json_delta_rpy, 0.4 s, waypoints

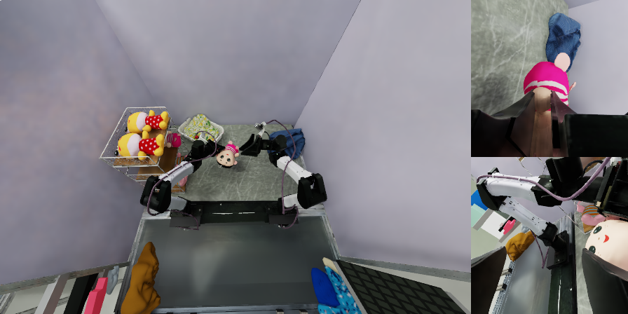R 247 -44 346, 1 99 12, 74 7 -66, 86. L 353 76 213, 73 -60 -31, -4 -49 87, 17. Camera -174 10 971, 52 -2 -86, -2 -100 1

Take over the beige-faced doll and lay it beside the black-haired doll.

{"right": {"position": {"x": 0.0, "y": 0.0, "z": 0.1}, "rotation": {"roll": 0.0, "pitch": 0.0, "yaw": -0.1}, "grip": 1.00}, "left": {"position": {"x": -65.3, "y": -3.2, "z": 53.9}, "rotation": {"roll": 1.3, "pitch": 0.5, "yaw": -24.9}, "grip": 0.00}}
